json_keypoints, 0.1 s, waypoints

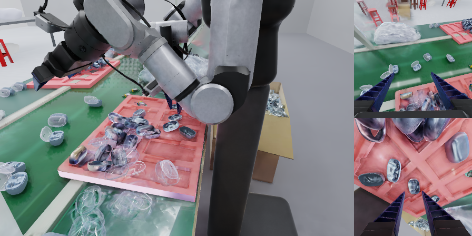R 174 -50 62, -1 -6 -100, 76 -65 3, 47. L 440 210 246, 80 -15 -59, -18 -98 0, 103. Camera 12 696 436, 18 -86 -47, -98 -20 0
{"right": {"points": [175.0, -43.1, 182.2, 148.9, -28.3, 61.2, 199.8, -72.2, 63.6]}, "left": {"points": [344.1, 227.2, 316.3, 428.8, 148.9, 246.3, 450.8, 270.4, 245.8]}}

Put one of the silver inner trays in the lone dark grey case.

{"right": {"points": [175.6, -44.6, 173.4, 148.0, -34.8, 52.4, 202.3, -73.5, 55.3]}}
